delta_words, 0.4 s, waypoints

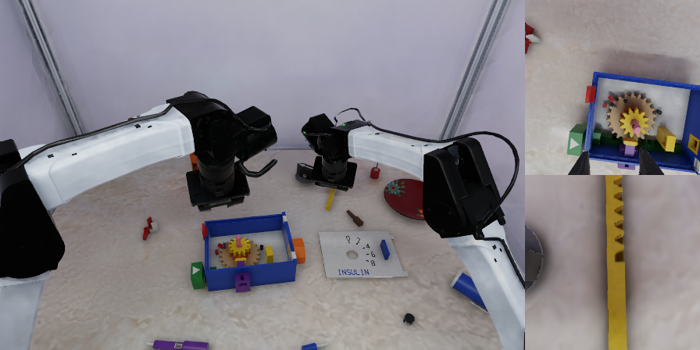R 185 604 684, 16 87 47, 95 -1 -32, 36. L -89 474 481, -10 93 37, 96 -1 28, 33. Camera 665, 0 64 77, 100 0 0

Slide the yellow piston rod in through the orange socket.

R right 0 close 1 L left 33 down 79 near 18 tipnear 14 cw 9 tipright 3 close 1
